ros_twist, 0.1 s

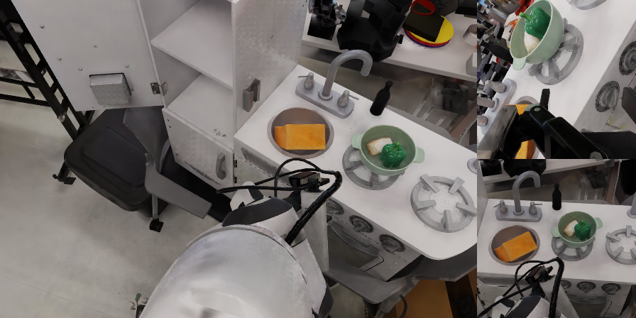R 535 -255 336, 52 -70 -48, -73 -8 -67, 75. Camera 199 -70 1064, 51 -1 -86, -2 -100 0

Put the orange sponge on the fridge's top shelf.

twist: {linear: {x: 0.122, y: 0.056, z: 0.078}, angular: {x: 0.42, y: 0.34, z: 0.23}}
gripper: {position: 0.081}
